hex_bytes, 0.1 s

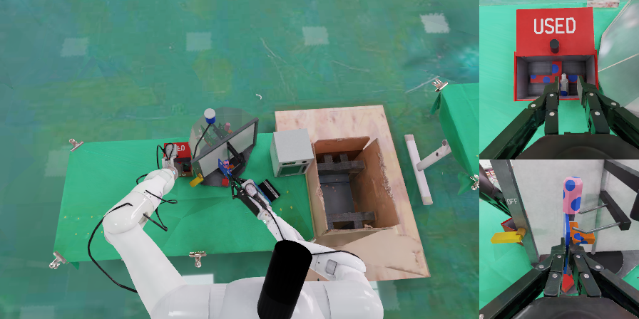R -50 1293 451, -60 26 75, 79 10 60, 4. L -291 1359 529, -3 87 50, 100 0 6, 25. Camera 1468, -1 93 38, 100 1 0

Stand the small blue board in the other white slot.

80B7EA7FE800800800FFF800800800800800800BB0
